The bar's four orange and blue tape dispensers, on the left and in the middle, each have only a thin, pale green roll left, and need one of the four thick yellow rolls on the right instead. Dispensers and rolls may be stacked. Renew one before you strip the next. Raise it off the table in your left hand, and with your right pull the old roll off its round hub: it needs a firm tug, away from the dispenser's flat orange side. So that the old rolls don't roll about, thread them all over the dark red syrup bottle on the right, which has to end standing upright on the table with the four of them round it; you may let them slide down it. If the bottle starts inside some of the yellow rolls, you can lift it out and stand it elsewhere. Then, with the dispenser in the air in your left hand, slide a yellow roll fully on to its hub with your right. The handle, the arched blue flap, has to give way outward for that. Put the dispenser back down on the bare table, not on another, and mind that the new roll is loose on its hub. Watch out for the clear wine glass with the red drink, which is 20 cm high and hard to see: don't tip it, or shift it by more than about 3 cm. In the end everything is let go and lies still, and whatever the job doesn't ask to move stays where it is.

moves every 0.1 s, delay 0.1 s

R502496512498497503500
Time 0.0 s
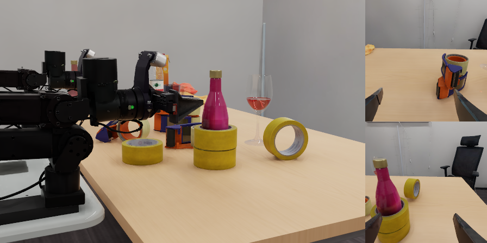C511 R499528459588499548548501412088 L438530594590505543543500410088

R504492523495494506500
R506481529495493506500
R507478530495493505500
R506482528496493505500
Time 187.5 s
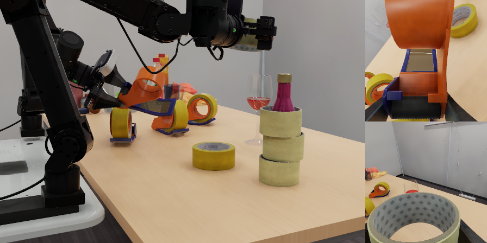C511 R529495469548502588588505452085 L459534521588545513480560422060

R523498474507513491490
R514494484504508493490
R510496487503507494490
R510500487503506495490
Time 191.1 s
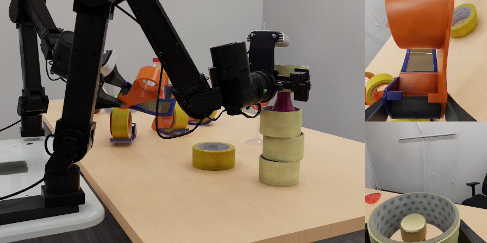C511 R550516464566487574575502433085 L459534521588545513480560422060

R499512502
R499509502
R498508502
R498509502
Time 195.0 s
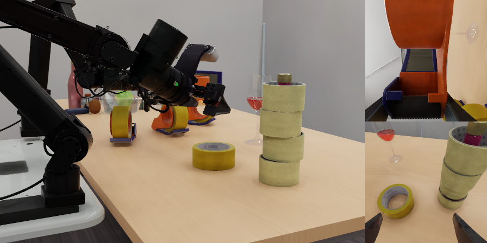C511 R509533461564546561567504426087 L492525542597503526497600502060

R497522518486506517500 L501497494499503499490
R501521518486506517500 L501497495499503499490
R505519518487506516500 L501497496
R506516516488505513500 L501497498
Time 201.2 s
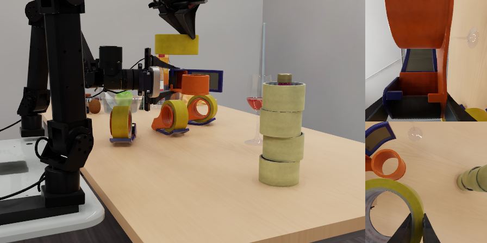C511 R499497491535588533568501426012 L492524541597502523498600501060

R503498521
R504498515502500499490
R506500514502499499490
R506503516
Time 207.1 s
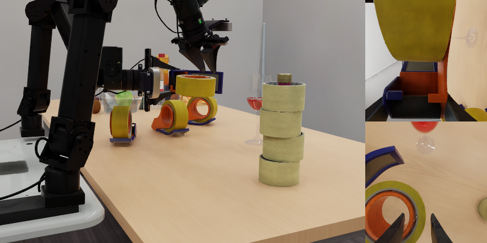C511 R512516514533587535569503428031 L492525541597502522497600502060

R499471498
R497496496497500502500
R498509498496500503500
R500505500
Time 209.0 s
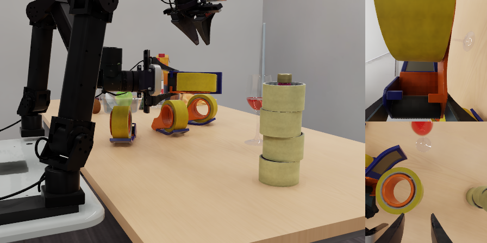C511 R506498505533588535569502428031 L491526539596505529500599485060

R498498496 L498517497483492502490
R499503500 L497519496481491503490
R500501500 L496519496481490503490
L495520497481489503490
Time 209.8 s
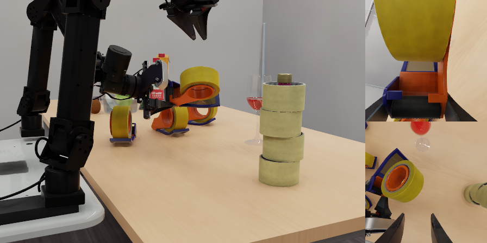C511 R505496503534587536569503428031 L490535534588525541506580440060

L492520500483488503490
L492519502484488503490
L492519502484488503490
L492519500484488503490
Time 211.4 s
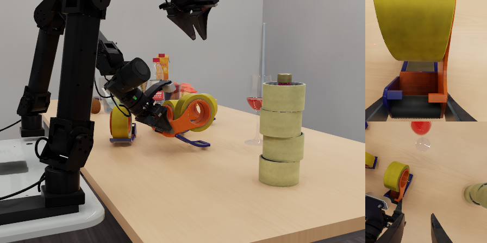C511 R505496503534587536569503428031 L485558524566570529543497410060

L496517509506498502490
L496514510506499502490
L495513511507499502490
L495512511507499503490
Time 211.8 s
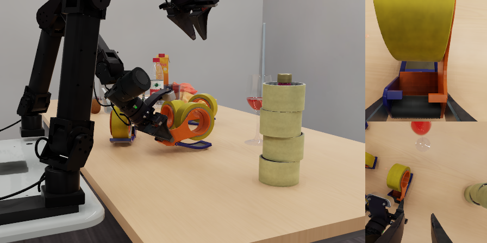C511 R505496503534587536569503428031 L485564524566570529544495410060

L495512511507499503490
L494512511507499503490
L494512511507499503490
L494509511508499503490
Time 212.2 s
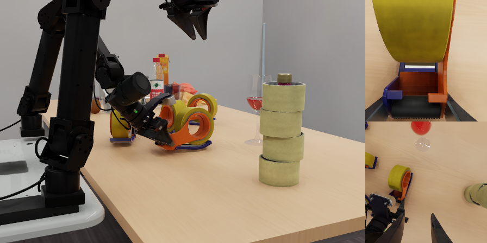C511 R505496503534587536569503428031 L485566524566570529544495411060

L494506511508500502490
L494506511508500503490
L494506512508499503490
L493506511508499504490
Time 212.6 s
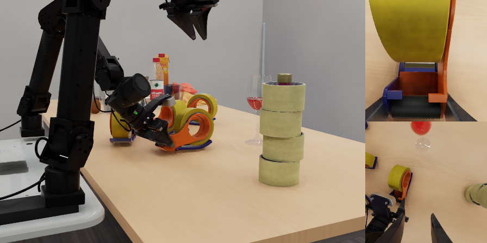C511 R505496503534587536569503428031 L485567524566569528545494411060

L493506511508499504490
L494505510507500503490
L496504507504500503490
L497503504502500502490
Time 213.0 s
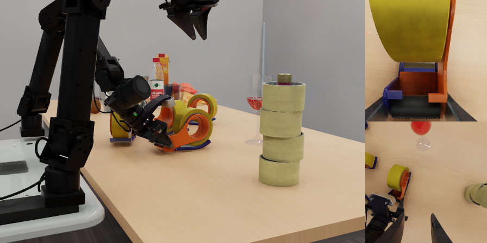C511 R505496503534587536569503428031 L485567526565569532545499411060

L497503502
L498502501
L499502501
L499502501
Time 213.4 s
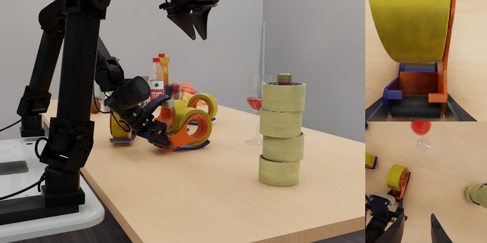C511 R505496503534587536569503428031 L484568527565569533545501411060

L499502500
L499502500
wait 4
L499501500500500501527
L499501500500500501527
L500501500500500500522
L501498497499501499505
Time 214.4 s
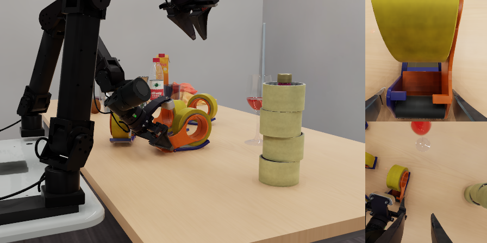C511 R505496503534587536569503428031 L483569528563570534545503411083

L502498497
L502498497
L501498498
L495489496
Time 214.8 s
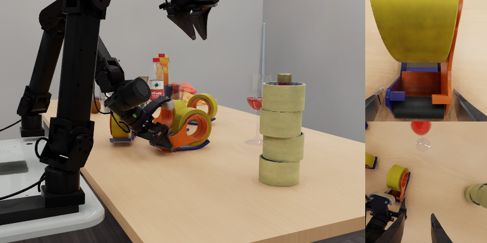C511 R505496503534587536569503428031 L484569527563569534545502411085

L490480493
L484467491
L481459492
L486452497
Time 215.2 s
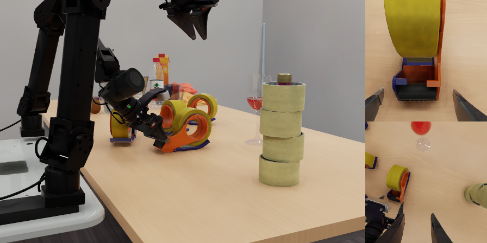C511 R505496503534587536569503428031 L480560524564570532544501410085

L493450501
L497469504
L497489505
L497500504
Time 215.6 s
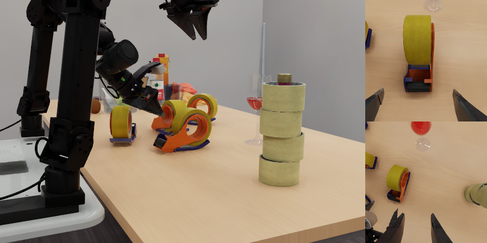C511 R505496503534587536569503428031 L478545523564569532544500410085

L499500503
L499500502
L499499502
L500499502
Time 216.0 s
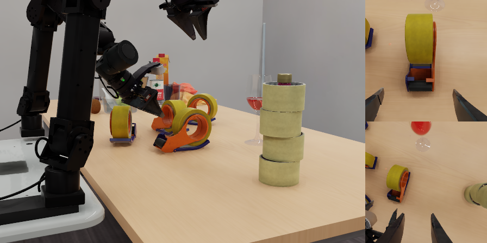C511 R505496503534587536569503428031 L477545523564570533545501410085

hold
hold
hold
hold
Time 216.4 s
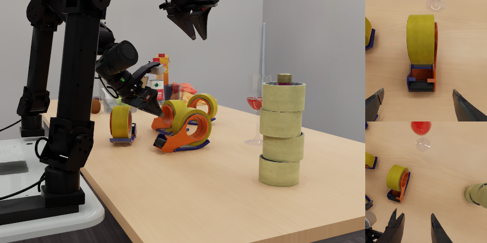C511 R505496503534587536569503428031 L477545524564569534545502411085

hold
hold
hold
hold
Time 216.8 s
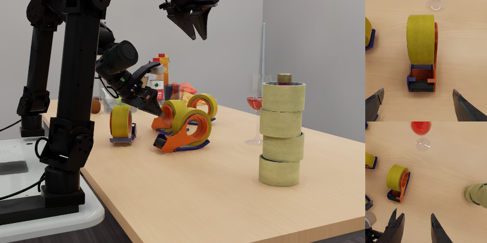C511 R505496503534587536569503428031 L477545524564569534545502411085

hold
hold
hold
hold
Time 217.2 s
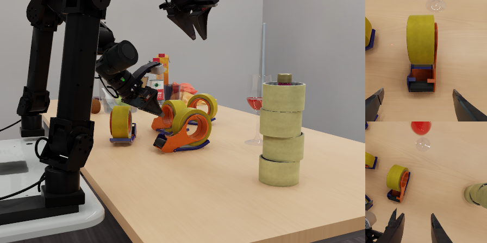C511 R505496503534587536569503428031 L477545524564569534545502411085

hold
hold
hold
hold
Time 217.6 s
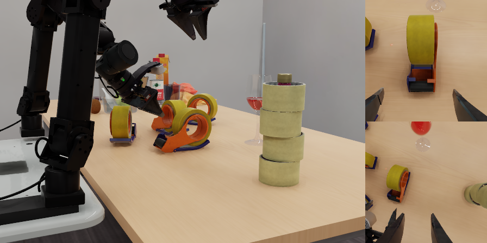C511 R505496503534587536569503428031 L477545523564569534545502411085

done
